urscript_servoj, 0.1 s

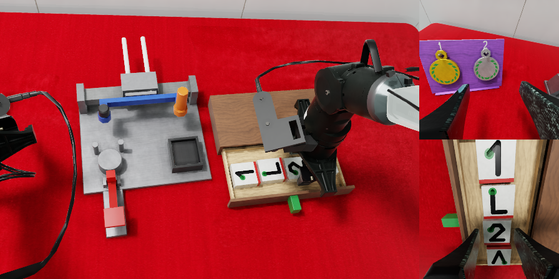R joints 10 106 -56 -2 45 -84, 297 -272 34, 0 0 -100, 100 4 0, 52. L joints -32 102 -25 -51 -49 10, 365 237 93, 87 23 -45, 26 -96 2, 74. Camera 4 4 690, 46 -17 -87, -11 -99 13
servoj([0.1721, 1.8444, -0.9713, -0.0363, 0.7773, -1.4605]) # right
rq_move(123) # right
servoj([-0.5608, 1.7809, -0.4348, -0.8899, -0.8568, 0.1750]) # left
rq_move(67) # left

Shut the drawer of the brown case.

servoj([0.1726, 1.8155, -0.9858, -0.0361, 0.8094, -1.4617]) # right
rq_move(119) # right
rq_move(66) # left
